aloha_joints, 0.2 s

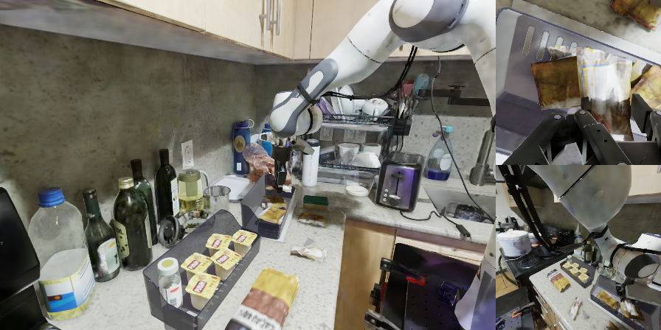R joints -31 30 9 -108 -5 140 -55, 596 -243 107, 4 1 -100, -56 83 -2, 45. Camera 200 578 487, 52 -80 -31, -84 -55 1
[-0.538, 0.527, 0.151, -1.891, -0.088, 2.449, -0.960, 0.51]

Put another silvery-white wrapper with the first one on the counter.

[-0.471, 0.288, 0.142, -2.252, -0.088, 2.598, -0.738, 0.05]
